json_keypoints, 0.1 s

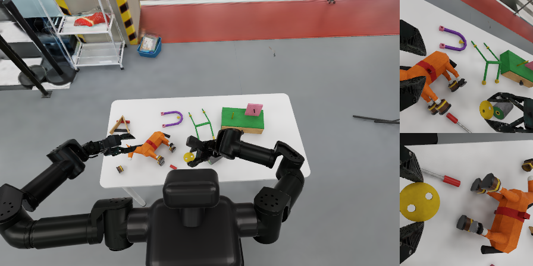R 393 25 83, 14 56 -82, 97 -24 1, 61. L 423 294 230, 45 -57 -69, -89 -26 -37, 33. Camera -96 -15 1280, 47 -2 -88, -3 -100 0
{"right": {"points": [376.1, -41.5, 181.3, 353.9, 34.7, 82.5, 433.0, 15.5, 83.5]}, "left": {"points": [369.1, 362.2, 312.4, 399.6, 287.4, 219.7, 447.1, 301.1, 239.7]}}

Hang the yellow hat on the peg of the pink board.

{"right": {"points": [376.4, -42.4, 182.9, 374.2, 29.3, 84.6, 413.1, 19.9, 85.1]}, "left": {"points": [369.2, 362.4, 312.4, 399.6, 287.6, 219.6, 447.6, 301.4, 239.8]}}
